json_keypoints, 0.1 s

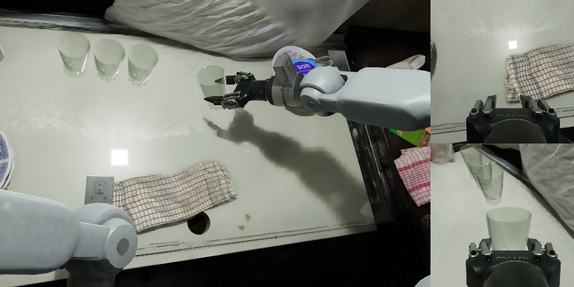R 574 -110 80, 35 58 -73, 83 -56 -5, 65. L 251 182 83, 22 -2 -98, -9 -100 0, 46. Camera 148 198 868, 31 -34 -89, -11 -94 32
{"right": {"points": [531.3, -179.4, 168.2, 538.8, -85.9, 82.3, 608.8, -133.2, 78.5]}, "left": {"points": [225.0, 184.8, 199.7, 248.0, 149.1, 82.8, 254.3, 214.7, 82.5]}}

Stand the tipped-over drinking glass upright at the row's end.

{"right": {"points": [540.5, -169.5, 152.5, 574.4, -77.9, 79.6, 609.8, -102.4, 78.0]}, "left": {"points": [225.1, 184.8, 199.8, 248.2, 149.6, 82.8, 254.3, 214.4, 82.6]}}
